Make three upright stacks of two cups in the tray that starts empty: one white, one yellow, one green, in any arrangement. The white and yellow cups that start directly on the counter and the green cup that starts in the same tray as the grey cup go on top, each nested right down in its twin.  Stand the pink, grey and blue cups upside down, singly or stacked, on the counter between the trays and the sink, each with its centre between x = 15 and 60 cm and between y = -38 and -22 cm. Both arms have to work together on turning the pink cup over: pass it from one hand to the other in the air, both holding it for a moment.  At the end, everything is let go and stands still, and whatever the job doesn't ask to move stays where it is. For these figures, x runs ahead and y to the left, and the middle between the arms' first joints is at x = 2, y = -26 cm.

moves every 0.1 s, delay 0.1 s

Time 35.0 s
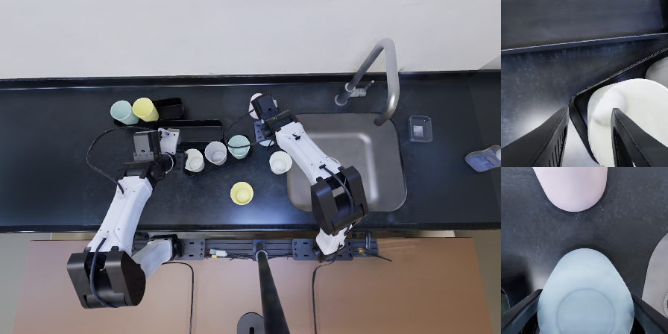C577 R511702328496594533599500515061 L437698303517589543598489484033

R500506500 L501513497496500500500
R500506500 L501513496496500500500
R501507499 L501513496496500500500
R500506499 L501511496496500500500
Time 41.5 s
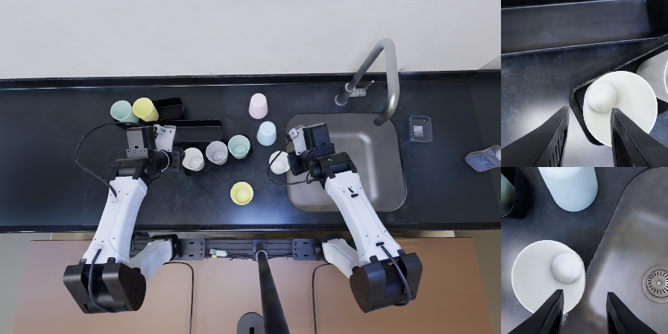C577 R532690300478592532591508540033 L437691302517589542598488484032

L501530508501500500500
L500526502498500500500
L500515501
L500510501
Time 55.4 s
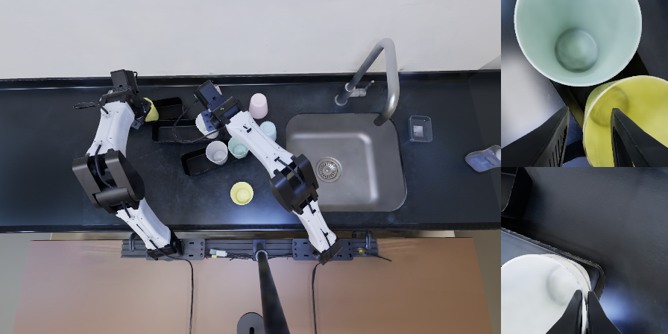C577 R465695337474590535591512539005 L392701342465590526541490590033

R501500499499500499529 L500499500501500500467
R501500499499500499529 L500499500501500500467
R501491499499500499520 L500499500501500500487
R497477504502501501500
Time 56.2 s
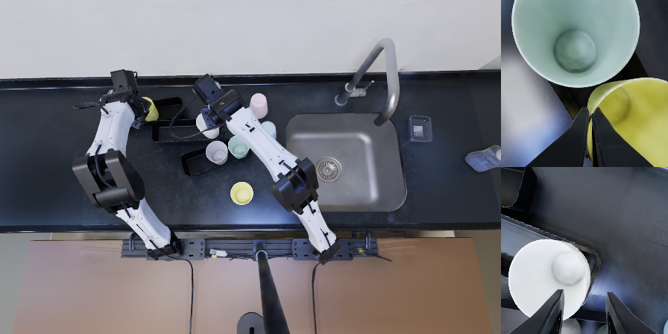C577 R467686334476591533591510541032 L392701342465590527541489590005

R494458465521478511500 L505465490494499499496
R492459456523473513500 L506449489494499499496
R490470445523469512500 L507438496498499500496
R488480440522466512500 L507438498500498500496
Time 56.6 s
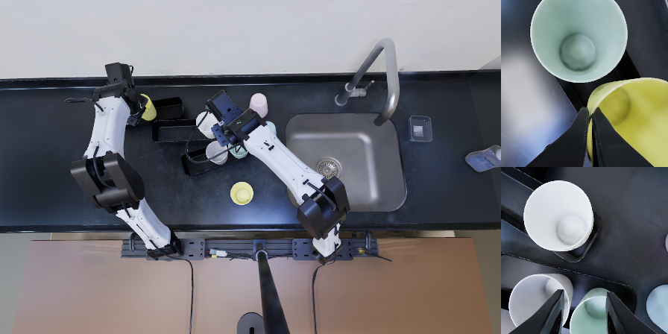C577 R477682315469589533579505561032 L392690342465590525541490591005

R490490436520466510500 L526454491502500500496
R493494434519466509500 L545469484504501501496
R494493435518467510500 L566491468502504501496
R495493434518467510500 L574494460503504501496
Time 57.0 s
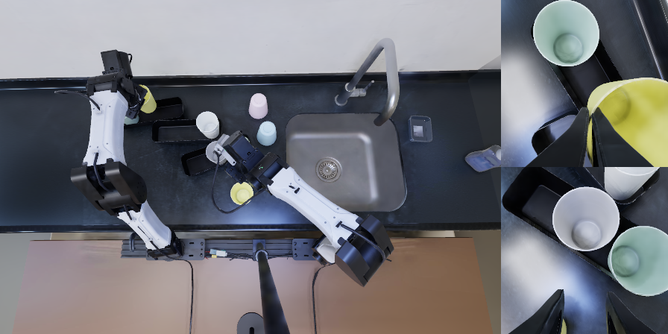C577 R483687292461588528558500581032 L401683341467590527543489590005

R495493439516470510500 L569492462506504502496
R494494443514473510500 L561491467507503502496
R490492460511480511500 L543492476506502502496
R487490474508486511500 L528491482504502503496
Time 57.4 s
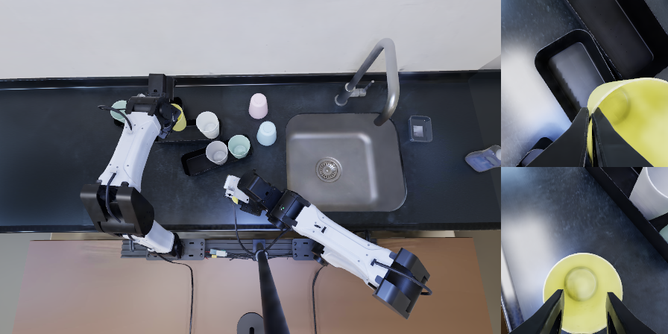C577 R489691268453586522532493594032 L426687327471592527552492585005

R482486491507493511500 L510488492505500503496
R480484499506496511500 L500485496505498503496
R479483503505497511500 L496483499505497503496
R480483505505498511500 L496483499505498502496
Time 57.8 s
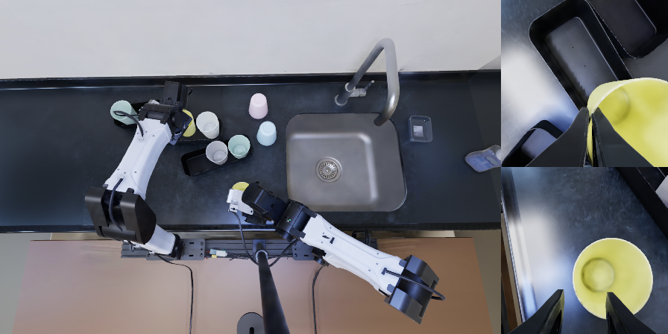C577 R490692263451585520525491597032 L432688324471592527554492584005

R480483505505498511500 L496483499505498502496
R480483505505498511500 L496483499505498502496
R481484504505498510500 L497485499504498502496
R484487503504499508500 L498491499502499502496
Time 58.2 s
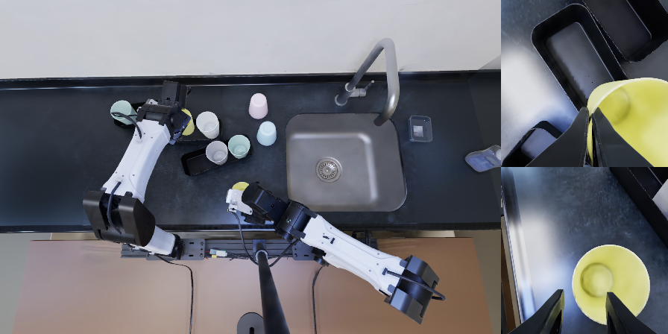C577 R488690263448583521524490597032 L431685324470590531553489584005

R489491503503500506500 L500497499
R493494503502500504500
R497496503
R499499501
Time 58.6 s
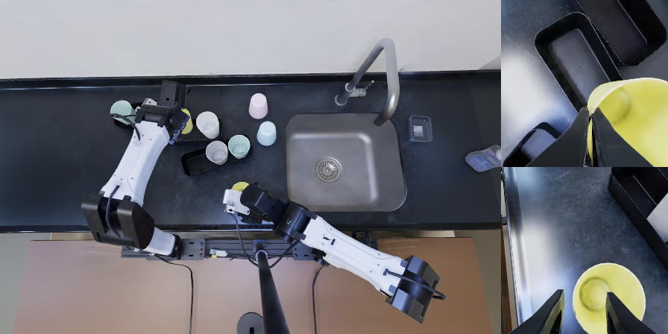C577 R486688264444579523523489597032 L431684324468590531552489584005

hold
hold
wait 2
R495509501500501501500 L499508503500501498496
R489517502500502502500 L497516505501501497496
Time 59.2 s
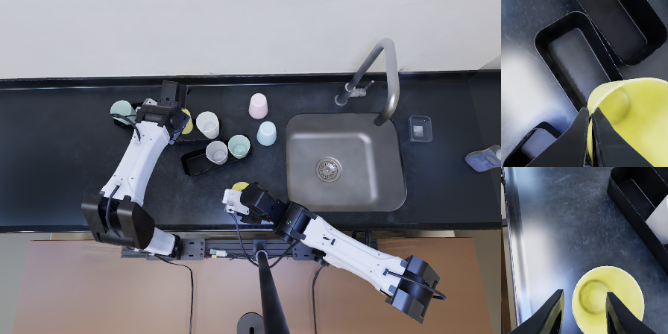C577 R485688264443579523523488597032 L431684324468590531553489584005

R487526502501501503500 L497528507502501497496
R487532503 L499540508503501497496
R493529503500502500500 L498544505501501497496
R498523502499502498500 L498542505500501498496
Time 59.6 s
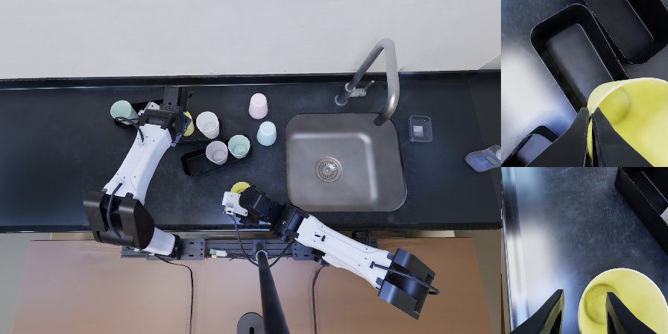C577 R484696263442579522523489597032 L431690324469590532553488584005

R498512502 L498536503499501498496
R498507502 L498533499497501498496
R499506502 L498527498496501498496
R500507502 L498522499497501498496
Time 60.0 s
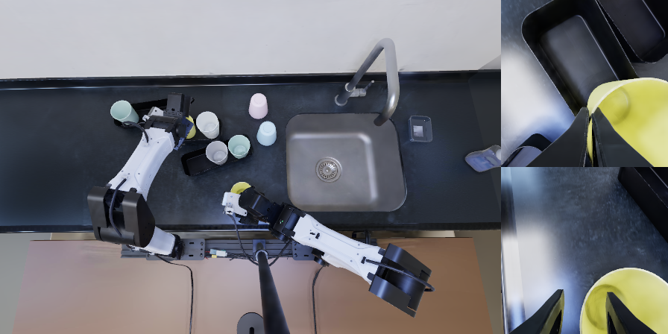C577 R483699263442578522523490597032 L431696324469589532552488584005

R500507501 L498520500497501498496
R501507501 L498519500497501498496
R501506501 L498519499496501499496
R501503502 L498519499496501499496
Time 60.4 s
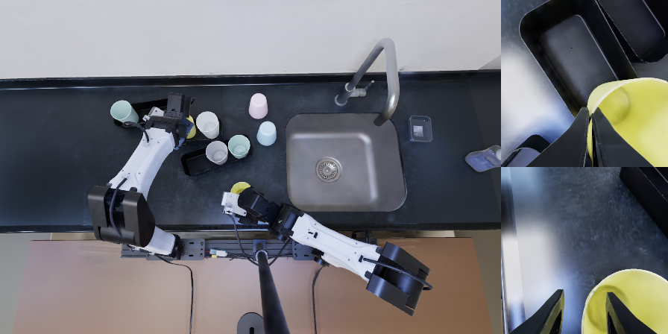C577 R483700263443579522523490597032 L431696324469589533552487584005

R501501502 L498517498497501499496
L499510498
L500503500
L501502499
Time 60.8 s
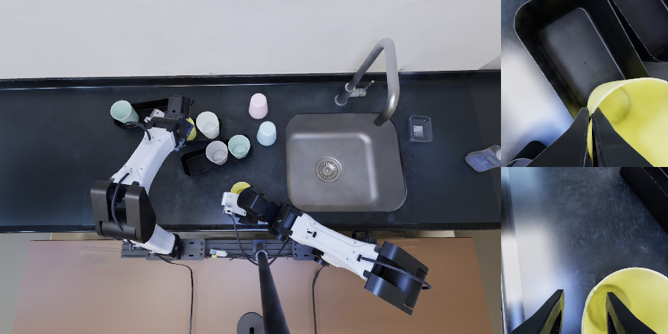C577 R483701263443579522524490597032 L430701324470590531553489584005

L501501498
L501501498
L501501498
L501501498
L501501498
L501501498
L501501498
L501501498
R500500500500500500467 L500501498499500500529
